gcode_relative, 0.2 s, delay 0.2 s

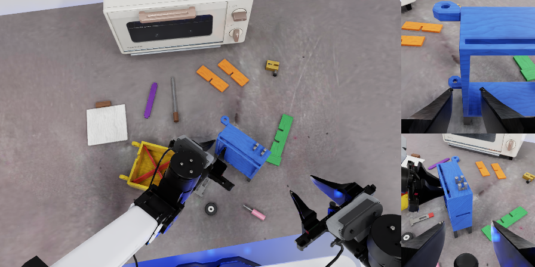R 225 -198 190, 79 38 -47, 43 -90 0, 48. L 361 -57 78, 61 -62 -50, -71 -70 0, 29. Camera 153 10 764, 34 -4 -94, -14 -99 0

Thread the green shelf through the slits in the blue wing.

T1 G91 G1 X0.0 Y0.0 Z0.0 A0.0 B0.0 C0.0 S47.7
T2 G91 G1 X0.3 Y-0.3 Z0.2 A0.0 B0.0 C0.0 S24.2
